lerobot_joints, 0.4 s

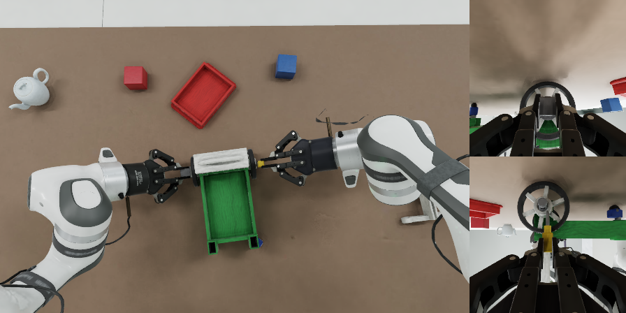R joints -19 21 34 -120 69 121 49, 527 -76 102, -9 90 -42, -99 -10 0, 13. L joints 24 12 -46 -134 -75 143 -46, 509 134 42, 14 -76 -64, 99 11 8, 21. Camera 454 0 873, 12 0 -99, -1 -100 0
{"right_j1.pos": -19.2, "right_j2.pos": 20.8, "right_j3.pos": 33.9, "right_j4.pos": -120.0, "right_j5.pos": 68.9, "right_j6.pos": 120.8, "right_j7.pos": 48.6, "right_grip.pos": 15, "left_j1.pos": 24.1, "left_j2.pos": 11.9, "left_j3.pos": -46.0, "left_j4.pos": -134.1, "left_j5.pos": -75.3, "left_j6.pos": 143.3, "left_j7.pos": -46.1, "left_grip.pos": 24}

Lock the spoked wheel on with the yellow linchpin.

{"right_j1.pos": -18.9, "right_j2.pos": 22.6, "right_j3.pos": 33.8, "right_j4.pos": -118.7, "right_j5.pos": 68.7, "right_j6.pos": 121.5, "right_j7.pos": 48.1, "right_grip.pos": 0, "left_j1.pos": 24.1, "left_j2.pos": 11.9, "left_j3.pos": -46.0, "left_j4.pos": -134.1, "left_j5.pos": -75.3, "left_j6.pos": 143.3, "left_j7.pos": -46.1, "left_grip.pos": 0}
